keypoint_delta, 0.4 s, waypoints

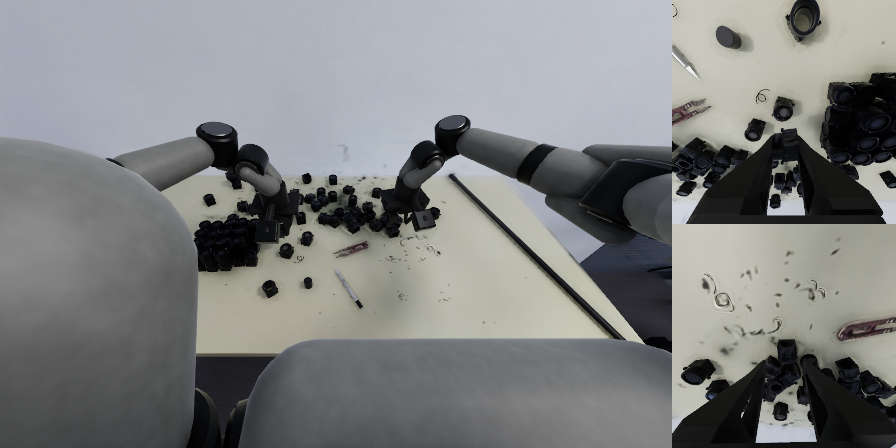R 166 453 445, 0 100 0, -97 0 -24, 44. L -133 430 393, -1 100 1, -100 -1 0, 26. Base. Camera 510, 0 72 69, 100 0 0

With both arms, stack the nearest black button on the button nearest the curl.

R500500500496500499504500501 L503508495506499501497499501 B500500500
